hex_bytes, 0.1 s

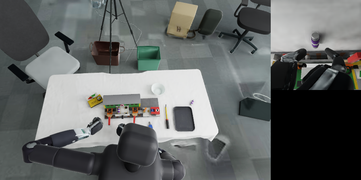R -70 1161 275, 0 75 67, -100 0 0, 41, tips 17 11 127, 21 80 147, 6 39 86, -11 34 83, -29 33 81. L -251 1047 303, -11 57 81, 99 0 14, 0, tips -34 23 127, -30 57 142, -11 34 85, 6 36 82, 22 39 80. Camera 1197, 1 89 46, 100 -2 0

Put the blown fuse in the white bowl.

8298008318008008008F1800800800800800800800800800800800800800800800800800800800800800FFF800800800800800800800800800800800800800800800
